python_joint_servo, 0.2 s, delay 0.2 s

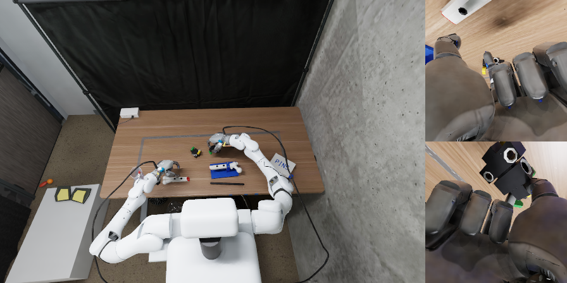R joints -20 -34 -40 -88 -34 16 40, 575 -15 111, -9 17 -98, -92 -39 2, 20, tips -59 -149 230, -57 -177 232, -30 -144 134, -9 -147 131, 10 -154 122. L joints 83 59 -2 -122 23 2 -19, 431 207 88, -2 -37 -93, 100 8 -5, 42, tips -65 142 225, -63 195 226, -30 153 127, -9 155 123, 10 161 115. Camera -190 -2 1392, 54 -2 -84, -5 -100 -1
right.servo_j([-0.348, -0.598, -0.702, -1.533, -0.598, 0.271, 0.696])
right.gripper.move(0.020)
right.move_thumb(-0.059, -0.149, 0.230)
right.move_index(-0.057, -0.177, 0.232)
right.move_middle(-0.030, -0.144, 0.134)
right.move_ring(-0.009, -0.147, 0.131)
right.move_little(0.010, -0.154, 0.122)
left.servo_j([1.441, 1.024, -0.036, -2.125, 0.397, 0.040, -0.324])
left.gripper.move(0.042)
left.move_thumb(-0.065, 0.142, 0.225)
left.move_index(-0.063, 0.195, 0.226)
left.move_middle(-0.030, 0.153, 0.127)
left.move_ring(-0.009, 0.155, 0.123)
left.move_little(0.010, 0.161, 0.115)

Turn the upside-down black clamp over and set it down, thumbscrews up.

right.servo_j([-0.429, -0.570, -0.601, -1.512, -0.403, 0.222, 0.663])
right.gripper.move(0.000)
left.servo_j([1.359, 0.907, -0.024, -1.959, 0.174, -0.098, -0.304])
left.gripper.move(0.044)
